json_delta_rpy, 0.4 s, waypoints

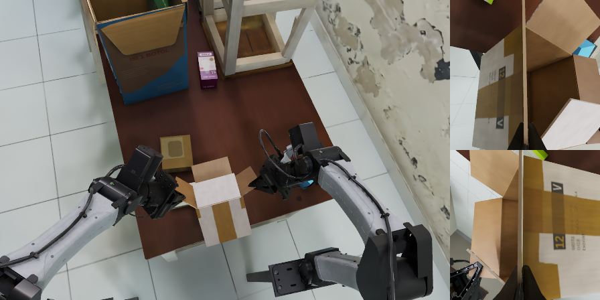R 245 -192 302, 9 65 -75, -73 -47 -50, 2. L 245 4 290, 2 -61 -79, 60 -63 50, 2. Camera 37 4 1103, 36 -16 -92, -19 -98 9

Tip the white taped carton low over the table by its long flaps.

{"right": {"position": {"x": 69.3, "y": -34.2, "z": -11.0}, "rotation": {"roll": -8.7, "pitch": -18.2, "yaw": 8.0}, "grip": 0.00}, "left": {"position": {"x": 76.0, "y": -34.0, "z": 0.0}, "rotation": {"roll": 2.6, "pitch": -17.7, "yaw": -2.8}, "grip": 0.00}}
